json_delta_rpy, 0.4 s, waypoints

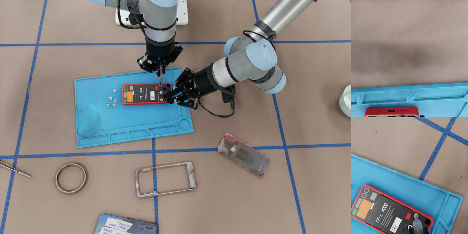R 380 16 98, 0 0 -100, -45 89 0, 15. L 434 49 28, 0 -72 -69, 100 0 0, 22. Camera 847 -4 805, -41 7 -91, 6 100 5

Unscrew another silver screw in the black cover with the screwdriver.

{"right": {"position": {"x": 3.5, "y": -0.8, "z": 0.3}, "rotation": {"roll": 0.0, "pitch": 0.1, "yaw": 47.1}, "grip": 0.00}, "left": {"position": {"x": 0.0, "y": 0.1, "z": 0.1}}}
